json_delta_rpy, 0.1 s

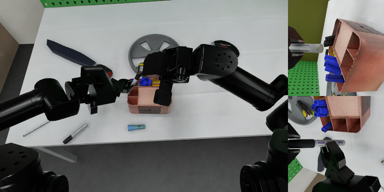R 416 19 253, 42 59 -69, -11 79 61, 18. L 390 72 196, 35 -84 -41, 90 42 -10, 14. Camera -1 -1 857, 46 2 -89, -3 -100 -4

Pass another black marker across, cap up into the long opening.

{"right": {"grip": 0.00}, "left": {"grip": 0.49}}
